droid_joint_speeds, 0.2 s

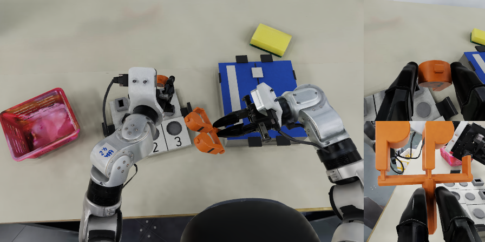R joints -60 -45 28 20 47 13 84, 285 -28 172, -20 97 -16, 98 20 -3, 14. L joints -48 24 -1 -15 -57 60 31, 411 84 158, 91 -25 -33, -21 -97 15, 30. Camera 76 54 682, 41 -2 -91, -4 -100 0

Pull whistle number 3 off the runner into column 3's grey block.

[0.00, 0.00, 0.00, 0.00, 0.00, 0.00, 0.00, 1.00, -0.26, -0.46, -0.17, 0.61, 0.40, -0.16, 0.61, 1.00]
